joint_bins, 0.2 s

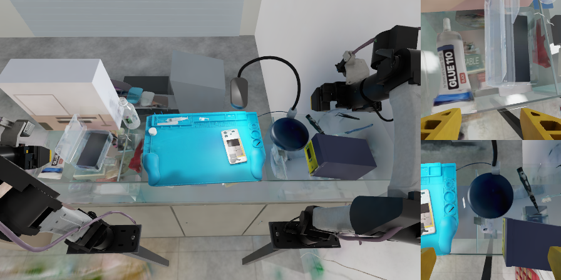R joints -12 77 97 -82 -6 -10, 280 -351 301, 47 2 -88, 1 -100 -2, 93. L joints 59 84 68 -69 34 64, 215 490 158, 51 -22 -83, -15 -98 16, 47. Camera -114 2 762, 52 -3 -85, -2 -100 2

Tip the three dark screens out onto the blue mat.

128 128 128 128 128 128 255 128 128 128 128 127 126 129
